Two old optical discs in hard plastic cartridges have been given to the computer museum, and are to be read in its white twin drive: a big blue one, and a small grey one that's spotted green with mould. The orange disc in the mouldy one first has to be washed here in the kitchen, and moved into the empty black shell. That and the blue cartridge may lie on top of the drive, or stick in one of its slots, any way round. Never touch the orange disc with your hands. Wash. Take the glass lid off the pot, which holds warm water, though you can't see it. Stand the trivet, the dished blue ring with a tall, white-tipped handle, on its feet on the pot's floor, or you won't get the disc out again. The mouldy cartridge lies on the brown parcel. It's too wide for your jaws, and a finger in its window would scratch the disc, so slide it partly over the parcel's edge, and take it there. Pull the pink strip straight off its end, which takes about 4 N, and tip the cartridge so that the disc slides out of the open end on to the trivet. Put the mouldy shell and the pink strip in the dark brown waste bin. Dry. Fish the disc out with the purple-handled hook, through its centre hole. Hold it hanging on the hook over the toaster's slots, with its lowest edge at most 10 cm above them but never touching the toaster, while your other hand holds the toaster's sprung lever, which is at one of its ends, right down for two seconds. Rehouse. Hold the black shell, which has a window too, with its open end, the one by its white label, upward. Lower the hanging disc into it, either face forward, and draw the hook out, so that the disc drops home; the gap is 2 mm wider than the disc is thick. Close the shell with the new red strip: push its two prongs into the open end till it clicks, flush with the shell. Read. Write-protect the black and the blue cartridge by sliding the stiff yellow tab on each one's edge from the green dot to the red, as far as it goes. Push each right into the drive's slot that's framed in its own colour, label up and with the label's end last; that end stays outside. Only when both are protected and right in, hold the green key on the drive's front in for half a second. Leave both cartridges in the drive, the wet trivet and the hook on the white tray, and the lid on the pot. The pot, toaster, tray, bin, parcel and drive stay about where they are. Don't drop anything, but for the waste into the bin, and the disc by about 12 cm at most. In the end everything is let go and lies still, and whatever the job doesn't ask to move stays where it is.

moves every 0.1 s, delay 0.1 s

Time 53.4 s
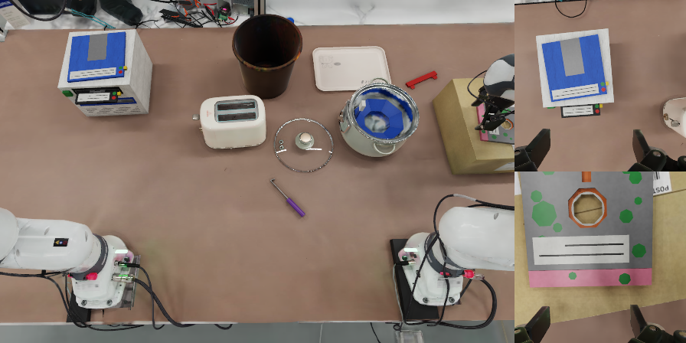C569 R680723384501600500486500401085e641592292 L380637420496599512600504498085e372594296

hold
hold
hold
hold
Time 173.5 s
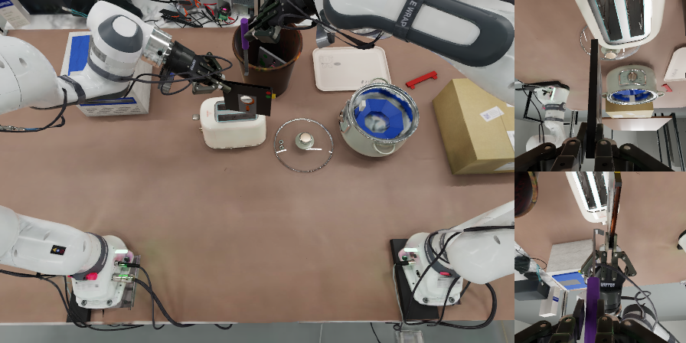C569 R493636391427567509488500401016e619594295 L480678385582554481521503598009e380594297

R522503521502501495490
R528514526504501490490
R535533528506501484490
R538547529507502481490
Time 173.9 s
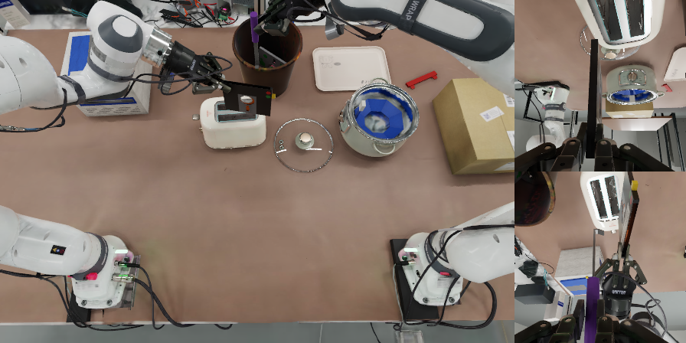C569 R500637397431572512488505401015e620594296 L480678385582554481521503598009e380594297

R544556530508501478490
R548561529509501477490
R554562527509499476490
R557561524509497475490
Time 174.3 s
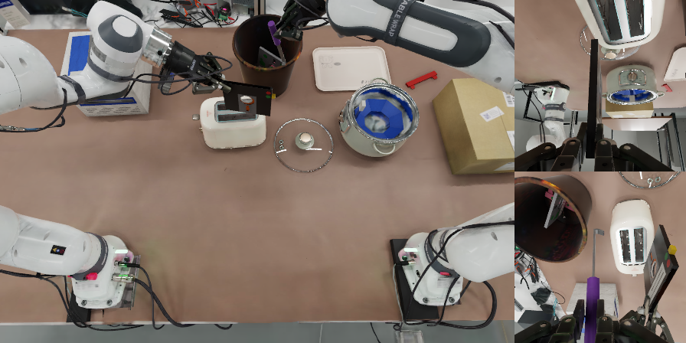C569 R513653408450584520492518402015e619595300 L480678385582554481521503598009e380594297

R559559523510495475490
R560557522510493475490
R559557521510490476490
R559557522510487476490
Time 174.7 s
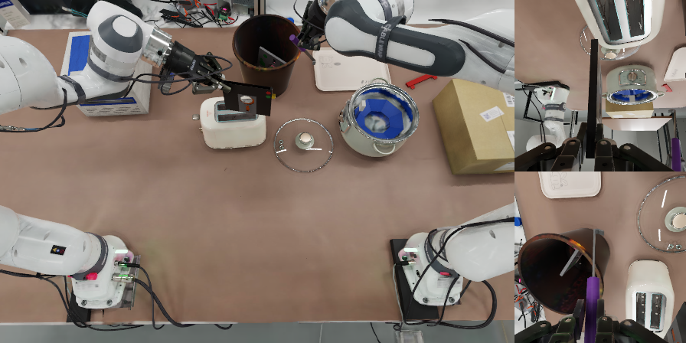C569 R531671417474593527504528404015e618596303 L480678385582554481521503598009e380594297

R558558523510485476490
R556559524510484475490
R553560525510482475490
R549561526509481475490
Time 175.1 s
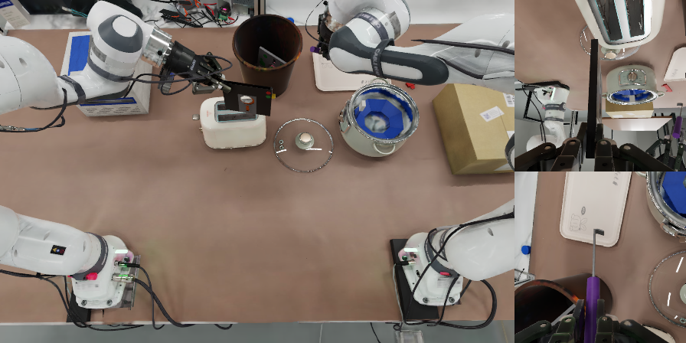C569 R550688426496594534526534409015e618598308 L480678385582554481521503598009e380594297

R544564528507480475490
R541565530506479475490
R533568534505479475490
R526569537504478474490
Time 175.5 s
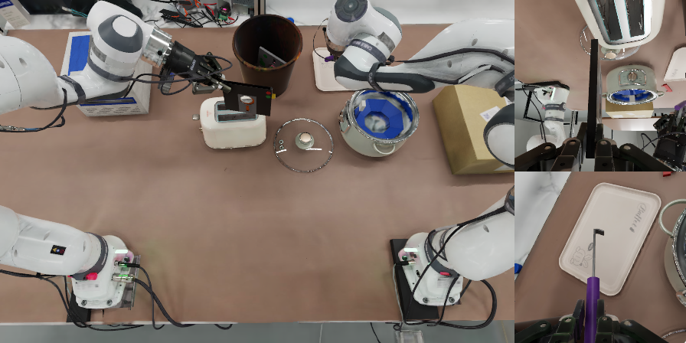C569 R566707436516589542551529419016e615603317 L480678385582554481521503598009e380594297

R515569542503479475490
R505569546502479475490
R497565548502481477490
R493562547502482478490e459562537
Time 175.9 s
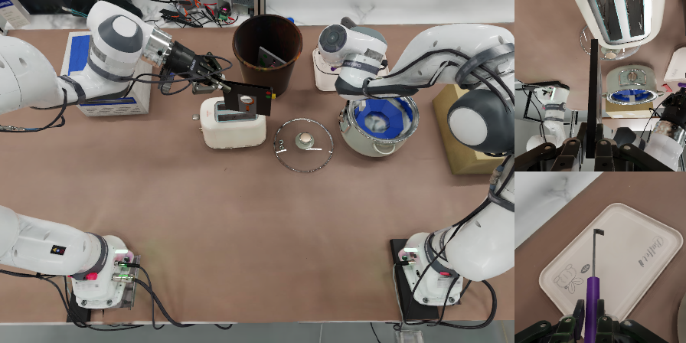C569 R574729447530582549572514432016e609615329 L480678385582554481521503598009e380594297

R492556540502486481490e463558529
R491550533502488484490
R490541521502492490490
R492534513501494494490
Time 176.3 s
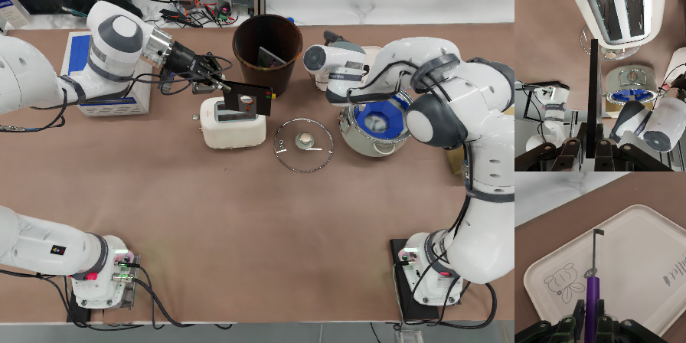C569 R574748458537576553581501442016e601631339 L480678385582554481521503598009e380594297

R495523507501496497490
R495514504501497498490
R495508503502498499490
R494505502
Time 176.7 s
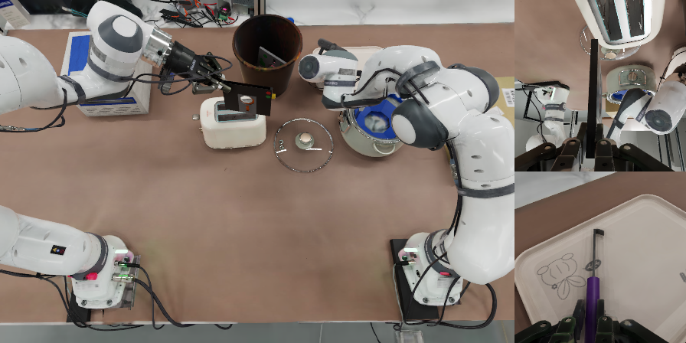C569 R574757460539575554583497444016e598639343 L480678385582554481521503598009e380594297

R494502501
R494501500
R494501499
R494501499
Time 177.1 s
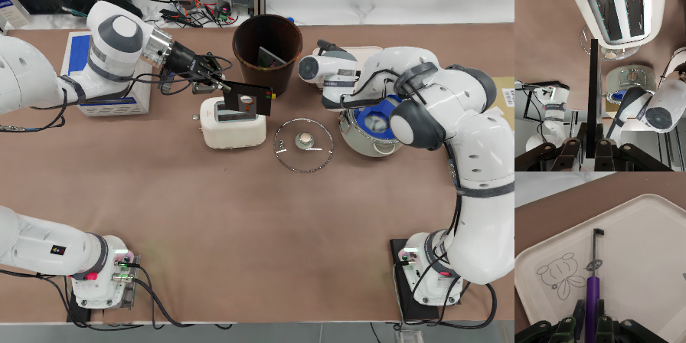C569 R574758460539574554583497444016e598640343 L480678385582554481521503598009e380594297

R494501499
R495501499
R497500499500500501521
R499500499500500501521
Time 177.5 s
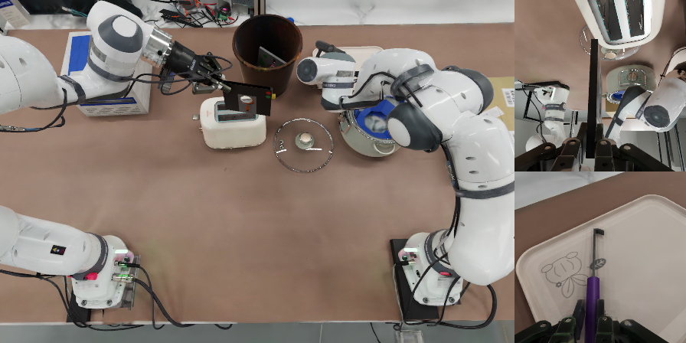C569 R573758461538574556584498445016e596641342 L480678385582554481521503598009e380594297

R501500499500500501521
R502500499500500500511
R503500499
R502500498
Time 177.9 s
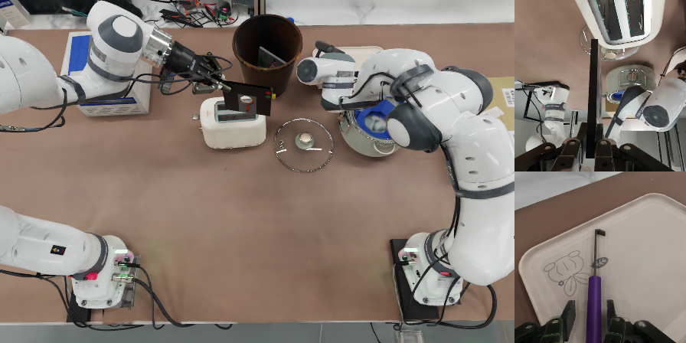C569 R572758461538574556584498446036e596641342 L480678385582554481521503598009e380594297

R502500498
R502499498
R501500498
R501500498
R501500498
R501499498
R501499499
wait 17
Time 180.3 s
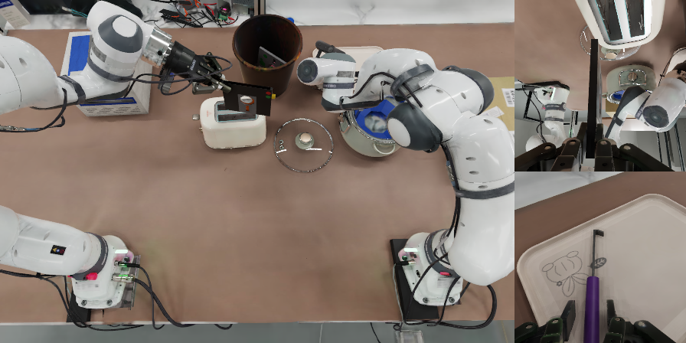C569 R573758460538574556584498445036e596640342 L480678385582554481521503598009e380594297

R500491500 L490501499503502498491
R500481500 L480502497505504496491
R500471499 L460504494512508492491
R501465498 L443505490516511488491
R501469497 L427505488521511485491
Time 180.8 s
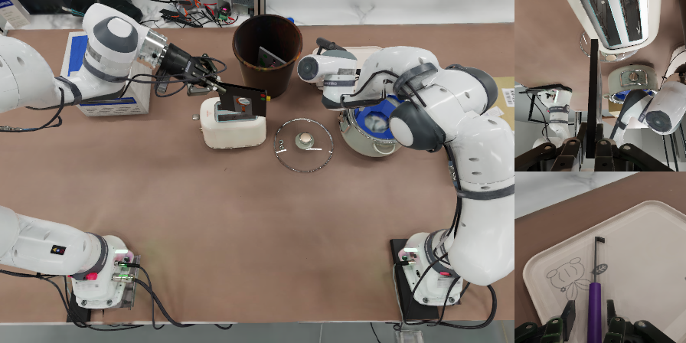C569 R572753461538573557584500445036e597638341 L474681384583553479526498597009e379594297

R500476495 L420504487523510483491
R500487495497499499500 L418505487524507483491
R500497495496499499500 L420506487525504483491
R500502496496500500500 L423509488525501484491
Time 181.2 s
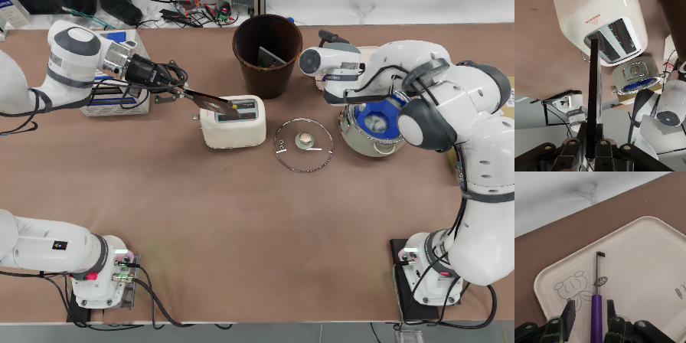C569 R573745461538572558584500445036e598633339 L450685383587545480534474590009e374593295

R499504497496500500500 L425512489526499484491
R499504498497500500500 L426514490526496485491
R499504498497500500500 L426515491527494486491
R498503498 L426518492527491488491
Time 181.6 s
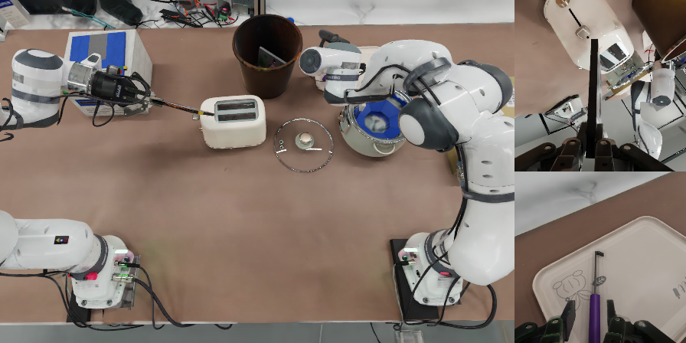C569 R573745461538573557584499445036e598632339 L425691380593536491528448581009e369593294

R498502499 L427520493527490489491
L427523494527488491491
R499500502 L427526495528487492491
R500500503 L427529494528485494491
